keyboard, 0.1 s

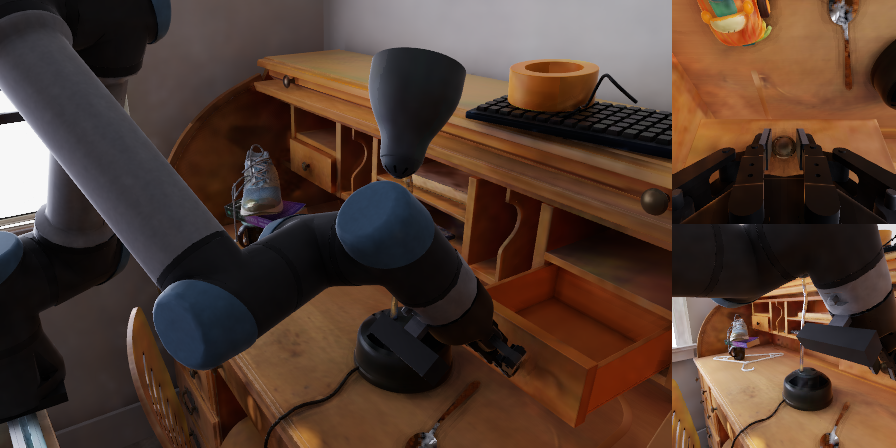R 192 417 543, 55 77 33, -52 0 85, 22. Camera 622, 0 41 91, 100 0 0

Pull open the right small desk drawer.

> a1 f1 s1 z16
